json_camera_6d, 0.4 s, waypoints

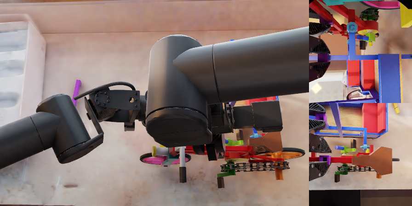R 139 97 724, 31 30 90, 2 95 -33, 18. L 129 19 748, 98 5 18, -2 -94 33, 18. Camera 909, -6 -33 -94
{"right": {"position": [0.139, 0.097, 0.724], "rotation": [0.951, -0.117, -0.288, 0.018, 0.945, -0.326], "gripper": 0.018}, "left": {"position": [0.129, 0.019, 0.748], "rotation": [-0.188, 0.324, 0.927, -0.016, -0.945, 0.327], "gripper": 0.018}}

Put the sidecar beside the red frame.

{"right": {"position": [0.139, 0.097, 0.724], "rotation": [0.951, -0.116, -0.287, 0.018, 0.946, -0.324], "gripper": 0.000}, "left": {"position": [0.140, 0.018, 0.748], "rotation": [-0.188, 0.322, 0.928, -0.015, -0.945, 0.326], "gripper": 0.000}}
